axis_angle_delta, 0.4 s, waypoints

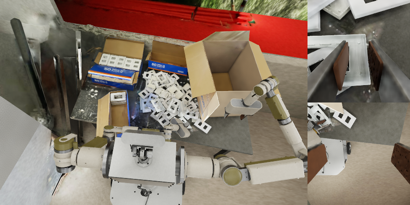R 310 -475 395, 1 -1 -100, -1 -100 1, 84. L 350 -275 32, 31 -55 -78, -82 -56 8, 24. Camera -148 -43 1386, 45 3 -89, 8 -100 1

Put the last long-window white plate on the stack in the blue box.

left position: -0.7 0.2 0.4; rotation: 0.42 0.83 -0.35 3.0; gripper: 0.0
